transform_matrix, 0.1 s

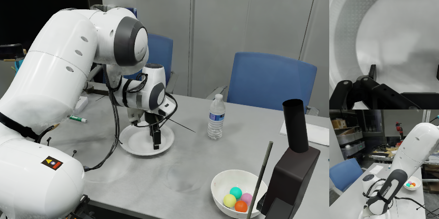R 636 153 2, 0 1 -100, 72 69 1, 89. Camera -172 -401 780, 72 45 -53, 53 -85 0
matrix: -0.689 0.725 -0.001 0.636 0.725 0.689 0.013 0.153 0.011 0.008 -1.000 0.002; gripper: 0.089

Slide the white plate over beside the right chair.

matrix: -0.693 0.721 -0.001 0.660 0.721 0.693 0.004 0.130 0.004 0.002 -1.000 -0.026
